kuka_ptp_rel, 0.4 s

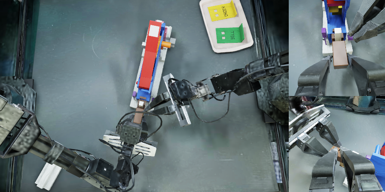R joints 0 8 49 -23 -43 13, -58 -1 117, -26 92 -28, 96 27 -1, 0. L joints -33 35 2 57 85 -131, -70 28 69, 84 -25 -48, -28 -96 1, 23. Camera -199 8 874, 24 0 -97, -4 -100 -1

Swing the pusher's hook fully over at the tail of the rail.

R: PTP_REL {A1 -1.27, A2 2.03, A3 -1.19, A4 -1.23, A5 -1.43, A6 0.05}
L: GRIP(0.0)
